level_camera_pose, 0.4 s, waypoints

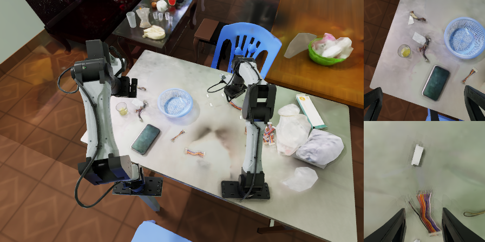R 272 845 647, -1 100 1, 84 0 54, 45. L -222 566 466, 0 88 48, 100 2 -4, 98. Camera 884, 0 86 51, 100 0 0
R568711412499600501584500554045 L444641367500588548600502496098

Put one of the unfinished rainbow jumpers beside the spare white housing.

R572714406500600497573502568050
